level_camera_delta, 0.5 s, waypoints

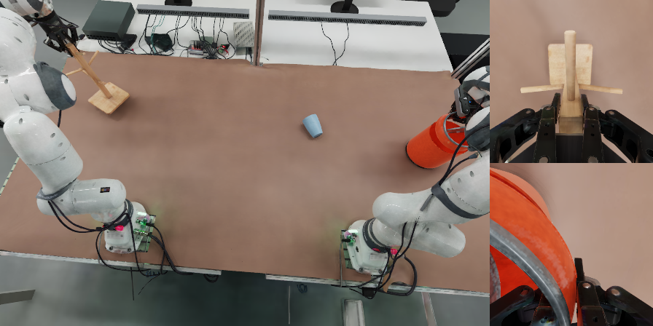R 945 898 630, 0 98 22, 2 -22 98, 7. L -737 744 851, 0 100 -1, 54 1 84, 26. Camera 1097, 1 92 40, 100 -1 0

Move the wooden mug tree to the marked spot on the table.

R494497492502500498493 L499501501500500500474
